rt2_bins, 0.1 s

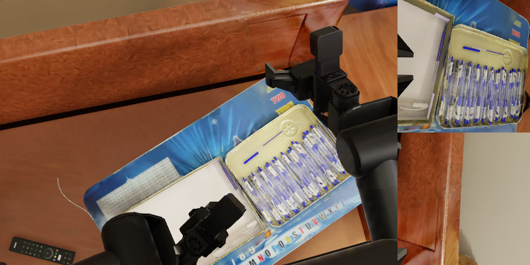R 457 -218 187, 80 12 -59, 15 -99 -1, 107. L 167 -8 79, 30 -47 -83, -85 -52 -1, 23. Camera 163 43 934, 22 -5 -97, -21 -98 0

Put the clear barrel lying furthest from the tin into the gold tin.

0 128 128 128 128 128 128 0 124 134 129 127 128 131 199
